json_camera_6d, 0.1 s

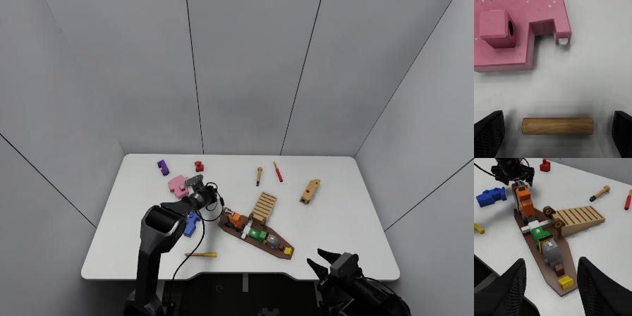R 239 300 735, -56 -28 78, 79 -46 41, 38. L -170 176 1073, -28 20 94, 86 -37 34, 85. Camera 970, 2 -63 -77
{"right": {"position": [0.239, 0.300, 0.735], "rotation": [-0.245, -0.842, -0.481, 0.788, -0.462, 0.407], "gripper": 0.038}, "left": {"position": [-0.170, 0.176, 1.073], "rotation": [-0.416, -0.907, 0.063, 0.864, -0.373, 0.339], "gripper": 0.085}}

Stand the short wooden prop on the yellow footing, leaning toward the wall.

{"right": {"position": [0.239, 0.300, 0.736], "rotation": [-0.245, -0.842, -0.481, 0.788, -0.462, 0.407], "gripper": 0.037}, "left": {"position": [-0.170, 0.181, 1.080], "rotation": [-0.421, -0.905, 0.068, 0.860, -0.374, 0.348], "gripper": 0.085}}
